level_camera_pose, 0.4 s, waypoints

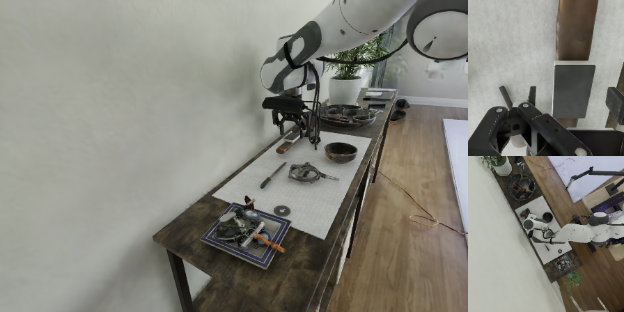R 195 350 845, 10 99 13, -81 1 58, 75. Camera 408, -3 45 89, 100 7 0
R549587461510599513419501558075

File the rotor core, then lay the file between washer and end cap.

R544576453510599513419501558042
